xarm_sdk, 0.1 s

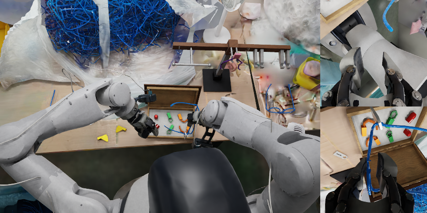R 353 -74 125, 17 27 -95, 10 95 29, 17. L 286 84 169, -31 -53 -79, -19 -78 60, 34. Camera 45 54 1144, 34 0 -94, 2 -100 0
right.set_servo_cartesian([353.2, -74.2, 125.2, 162.8, 8.0, 171.7])
right.set_gripper_position(115)
left.set_servo_cartesian([286.4, 84.3, 169.3, 142.7, 8.2, -19.8])
left.set_gripper_position(232)

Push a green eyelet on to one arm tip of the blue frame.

right.set_servo_cartesian([363.6, -101.1, 129.0, 162.4, 13.2, 172.0])
right.set_gripper_position(0)
left.set_servo_cartesian([286.6, 80.7, 166.6, 144.3, 5.9, -25.5])
left.set_gripper_position(240)
